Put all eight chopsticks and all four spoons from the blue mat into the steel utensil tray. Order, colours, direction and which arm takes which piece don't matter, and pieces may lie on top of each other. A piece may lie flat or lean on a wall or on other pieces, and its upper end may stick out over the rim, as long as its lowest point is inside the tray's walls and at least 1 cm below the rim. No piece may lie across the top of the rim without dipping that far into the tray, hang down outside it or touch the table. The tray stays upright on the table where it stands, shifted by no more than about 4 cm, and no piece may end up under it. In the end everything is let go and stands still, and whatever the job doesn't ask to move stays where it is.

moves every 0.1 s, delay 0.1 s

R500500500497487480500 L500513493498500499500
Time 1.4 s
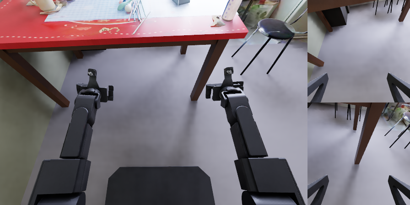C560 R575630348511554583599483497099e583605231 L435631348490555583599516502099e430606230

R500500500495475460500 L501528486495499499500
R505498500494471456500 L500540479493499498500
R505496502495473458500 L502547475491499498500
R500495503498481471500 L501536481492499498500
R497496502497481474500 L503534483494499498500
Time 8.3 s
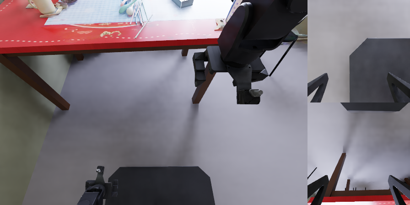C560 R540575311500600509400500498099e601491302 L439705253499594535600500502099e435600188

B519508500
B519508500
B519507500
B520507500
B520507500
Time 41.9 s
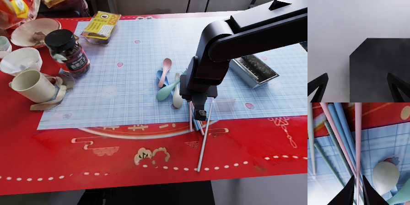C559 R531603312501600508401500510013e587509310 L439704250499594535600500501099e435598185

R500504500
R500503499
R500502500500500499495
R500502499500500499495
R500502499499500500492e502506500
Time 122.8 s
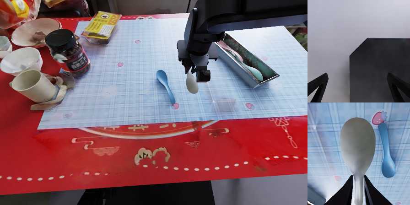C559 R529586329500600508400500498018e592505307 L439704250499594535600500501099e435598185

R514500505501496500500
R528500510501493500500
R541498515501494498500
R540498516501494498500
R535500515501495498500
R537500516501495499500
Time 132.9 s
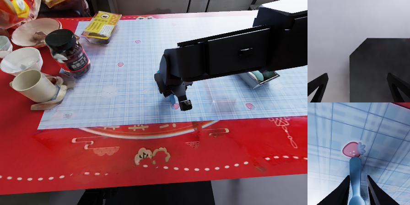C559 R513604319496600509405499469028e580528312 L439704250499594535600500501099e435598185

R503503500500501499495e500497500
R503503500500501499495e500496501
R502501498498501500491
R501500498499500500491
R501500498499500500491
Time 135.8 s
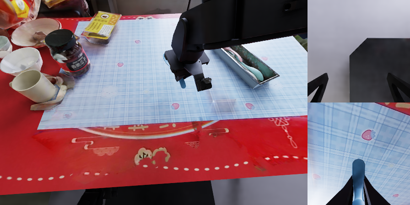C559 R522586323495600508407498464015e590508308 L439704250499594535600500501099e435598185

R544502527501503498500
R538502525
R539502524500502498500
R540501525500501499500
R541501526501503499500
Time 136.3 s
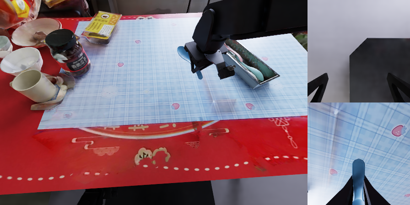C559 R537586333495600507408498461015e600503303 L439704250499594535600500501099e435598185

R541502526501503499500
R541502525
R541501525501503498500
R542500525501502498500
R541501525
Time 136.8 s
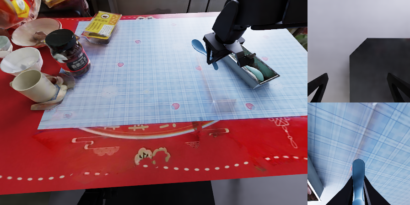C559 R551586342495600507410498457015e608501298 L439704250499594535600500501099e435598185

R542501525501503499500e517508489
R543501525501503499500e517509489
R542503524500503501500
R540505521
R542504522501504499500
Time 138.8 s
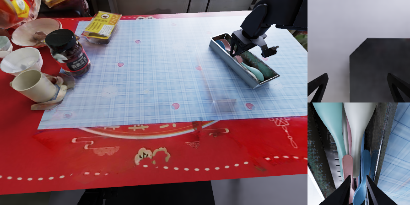C559 R581598362496600509410500457025e613511296 L439704250499594535600500501099e435598185

R503490500
R502474500
R501460500
R494448496
R486447489
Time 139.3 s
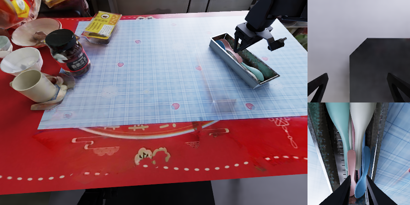C559 R582586362498600508409502458025e614507294 L439704250499594535600500501099e435598185

R487468489
R492487494501498502500
R500499496
R502501496
R502501496
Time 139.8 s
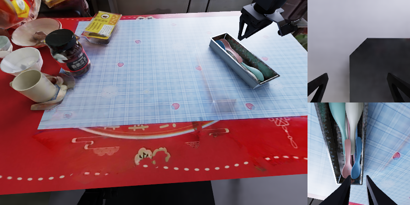C559 R578577360497599510410502457025e616501292 L439704250499594535600500501099e435598185

R502501496
R501500497
hold
hold
hold
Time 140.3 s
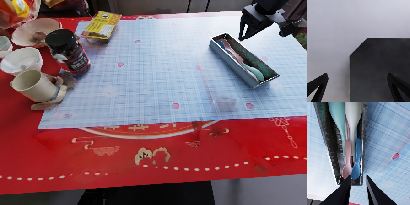C559 R578577360496599509410501457025e617501291 L439704250499594535600500501099e435598185

hold
hold
hold
hold
hold
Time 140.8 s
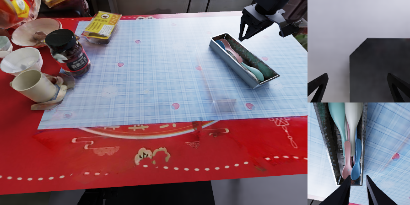C559 R578577359496599509410501457025e617501291 L439704250499594535600500501099e435598185

hold
hold
hold
hold
hold
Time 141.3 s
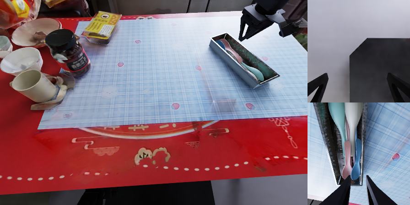C559 R578577359496599509410501457025e617501291 L439704250499594535600500501099e435598185

done
